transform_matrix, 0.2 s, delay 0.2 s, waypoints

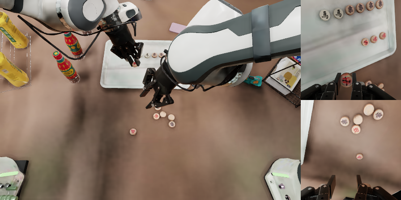R 242 1 161, -22 48 -85, -90 -43 -1, 42. L 424 50 122, -19 -35 -92, -22 -90 38, 24. Camera 0 0 700, 41 -2 -91, 0 -100 2
right matrix: 0.375 -0.900 -0.220 0.242 -0.760 -0.435 0.483 0.001 -0.531 -0.014 -0.847 0.161; gripper: 0.042
left matrix: 0.958 -0.217 -0.189 0.424 -0.272 -0.897 -0.347 0.050 -0.094 0.384 -0.919 0.122; gripper: 0.024

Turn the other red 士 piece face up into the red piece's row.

right matrix: 0.681 -0.709 -0.183 0.218 -0.633 -0.696 0.338 0.021 -0.367 -0.114 -0.923 0.123; gripper: 0.041
left matrix: 0.825 -0.556 -0.101 0.443 -0.565 -0.809 -0.163 0.033 0.009 0.191 -0.982 0.072; gripper: 0.000
